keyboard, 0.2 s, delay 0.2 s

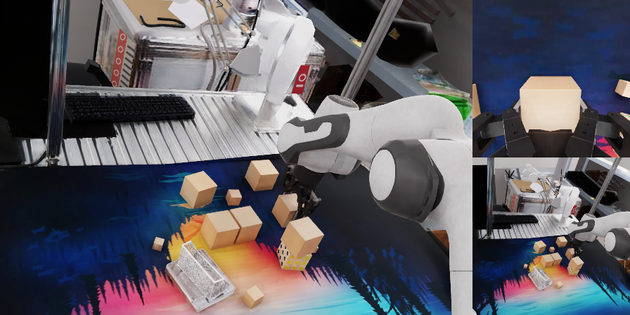R 381 776 935, 0 100 -1, 43 -1 -90, 57. Camera 822, 17 57 80, 96 -29 0

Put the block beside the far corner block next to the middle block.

> a17 s14 q1 x40
